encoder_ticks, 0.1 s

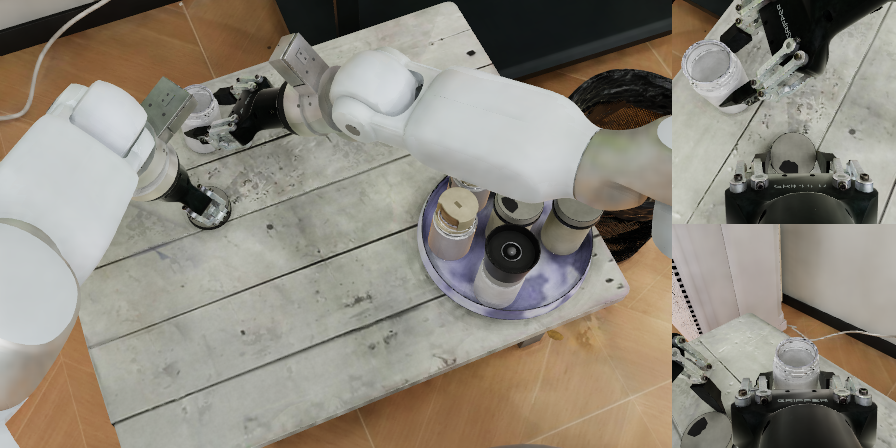R joints -1 79 -52 42 63 -18 -12, 766 77 361, 58 58 -57, 70 -71 0, 54. L joints -31 -75 115 -52 -92 23 34, 656 108 326, 17 -29 -94, -87 -49 -1, 56. Camera 123 156 1265, 42 -18 -89, -39 -92 0
2036,2952,1456,2530,2765,1848,1911,54,1700,1192,3361,1452,999,2313,2436,56

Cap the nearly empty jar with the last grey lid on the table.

2036,2952,1456,2530,2765,1848,1911,13,1681,1198,3360,1437,999,2319,2439,16
